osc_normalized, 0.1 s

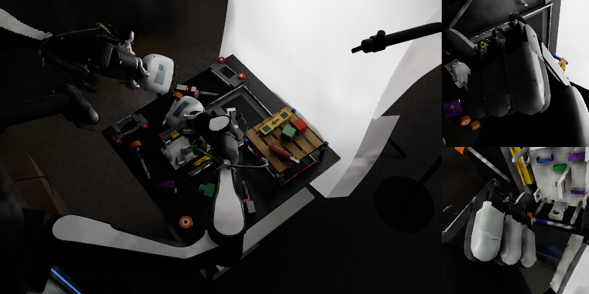R 386 10 73, -34 3 -94, -8 -100 0, 63, tips 35 114 72, 37 27 79, 23 74 6, 39 72 -7, 54 70 -20. L 367 187 162, -29 19 -94, 79 -50 -35, 10, tips 37 -92 71, 35 -55 73, 19 -74 13, 34 -73 -1, 48 -73 -14. Camera 27 -540 1142, 33 39 -86, 76 -65 0

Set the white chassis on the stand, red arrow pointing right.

[-0.017, 0.009, -0.030, -0.001, 0.054, -0.017, 0.47, 0.006, -0.046, -0.006, 0.003, 0.049, -0.011, 0.000, 0.000, 0.000, 0.000, 0.000, 0.000, 0.000, 0.000, 0.000, 0.000, 0.000, 0.000, 0.000, 0.000, 0.000, 0.66, 0.000, 0.000, 0.000, 0.000, 0.000, 0.000, 0.000, 0.000, 0.000, 0.000, 0.000, 0.000, 0.000, 0.000, 0.000]
